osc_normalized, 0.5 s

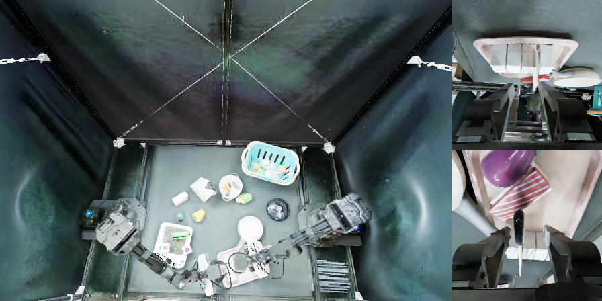R -167 -117 62, -11 37 -92, -95 -30 -1, 38. L -203 -13 75, 21 -77 -60, 96 28 -2, 30. Camera -206 -1 1244, 44 -1 -90, 2 -100 2

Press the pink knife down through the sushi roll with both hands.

[0.000, 0.000, 0.000, 0.000, 0.000, 0.000, -0.22, 0.013, 0.010, 0.018, 0.010, -0.002, 0.001, -0.38]
